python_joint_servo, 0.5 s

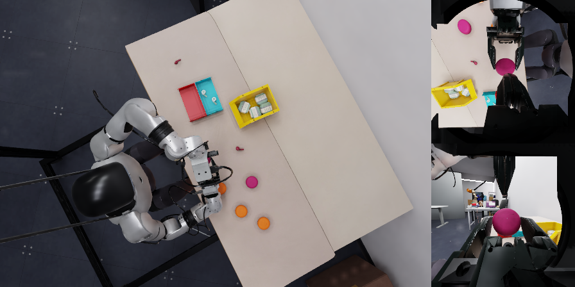R joints -18 -21 5 6 40 -6 71, 259 -31 149, 18 95 25, 98 -19 1, 49. L joints -131 36 -91 4 -59 59 -65, 255 -21 202, -1 -21 -98, -99 16 -3, 0. Camera 290 -60 1077, 3 8 -100, 92 -40 0
right.servo_j([-0.306, -0.373, 0.094, 0.101, 0.698, -0.110, 1.239])
right.gripper.move(0.049)
left.servo_j([-2.294, 0.637, -1.584, 0.076, -1.035, 1.021, -1.140])
left.gripper.move(0.000)

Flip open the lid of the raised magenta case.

right.servo_j([-0.316, -0.363, 0.102, 0.091, 0.699, -0.112, 1.241])
right.gripper.move(0.006)
left.servo_j([-2.196, 0.575, -1.589, 0.106, -1.022, 0.970, -1.082])
